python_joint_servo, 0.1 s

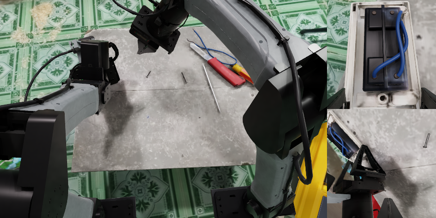R joints 25 122 112 -68 -25 55, 385 57 142, 0 46 -89, -45 -79 -42, 0. L joints -8 100 43 4 -17 -19, 398 199 19, 62 21 -76, 29 -96 -2, 69. Camera 75 47 640, 29 -6 -95, -8 -100 4
right.servo_j([0.438, 2.125, 1.960, -1.184, -0.434, 0.958])
right.gripper.move(0.000)
left.servo_j([-0.141, 1.753, 0.758, 0.078, -0.290, -0.330])
left.gripper.move(0.069)

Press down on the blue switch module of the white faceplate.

right.servo_j([0.478, 2.213, 2.090, -1.187, -0.445, 1.016])
left.servo_j([-0.064, 1.640, 0.669, 0.130, -0.084, -0.078])
left.gripper.move(0.028)
